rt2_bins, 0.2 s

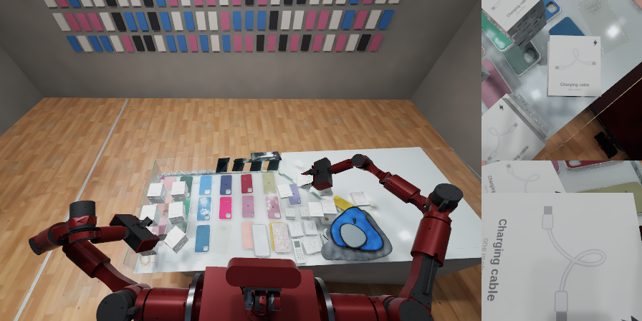R 591 -270 82, 11 67 -73, 98 -17 -1, 76. L 251 399 207, 42 -29 -86, -57 -82 0, 91. Camera -65 34 1017, 65 3 -76, 3 -100 -2

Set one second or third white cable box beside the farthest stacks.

0 140 158 124 121 129 123 86 128 128 128 128 128 128 1
